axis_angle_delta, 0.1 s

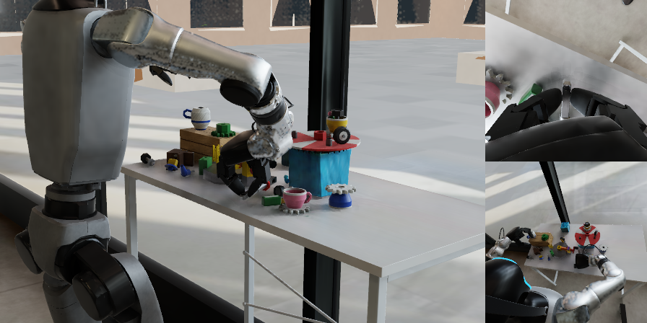R 264 -125 22, 15 4 -99, -33 94 -2, 8, tips -24 73 122, -22 87 115, -53 38 50. L 327 166 209, -6 -60 -80, 85 -45 27, 36, tips 22 60 122, 25 101 125, 50 39 48. Camera -589 -1060 372, 65 72 -22, 74 -67 1

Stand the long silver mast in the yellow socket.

right position: -0.7 -0.5 0.4; rotation: 0.94 -0.18 0.29 0.6; gripper: 0.0; middle: 0.0 0.0 0.0
left position: 0.0 0.0 0.0; gripper: 4.3; thumb: 0.0 0.0 0.0; index: 0.0 0.0 0.0
